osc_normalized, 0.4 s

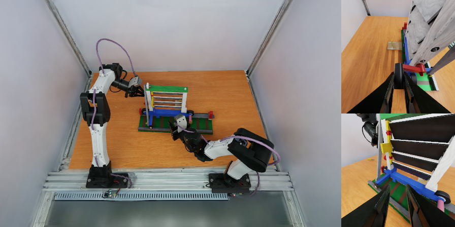R 271 -21 137, 83 52 -20, 53 -85 1, 31. L 446 148 148, -6 -83 -55, -100 5 4, 17. Camera -173 -9 944, 52 0 -85, 0 -100 0

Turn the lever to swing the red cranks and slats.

[0.000, 0.000, 0.000, 0.000, 0.000, 0.000, 0.34, 0.010, -0.087, 0.007, 0.000, 0.000, 0.013, 0.70]
